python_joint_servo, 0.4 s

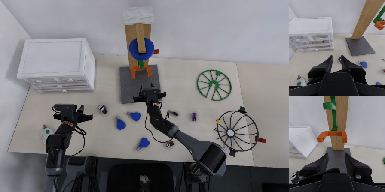R joints 45 95 -62 85 -33 -66, 382 -8 253, 90 25 -35, 25 -97 -5, 47. L joints -1 42 -42 -1 42 2, 240 302 286, 79 2 -61, 2 -100 0, 25. Camera -6 -3 1088, 37 0 -93, 6 -100 2
right.servo_j([0.783, 1.651, -1.080, 1.482, -0.578, -1.154])
right.gripper.move(0.047)
left.servo_j([-0.023, 0.727, -0.734, -0.024, 0.741, 0.033])
left.gripper.move(0.025)

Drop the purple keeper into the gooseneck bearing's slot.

right.servo_j([0.655, 1.675, -1.033, 1.457, -0.213, -1.119])
left.gripper.move(0.024)
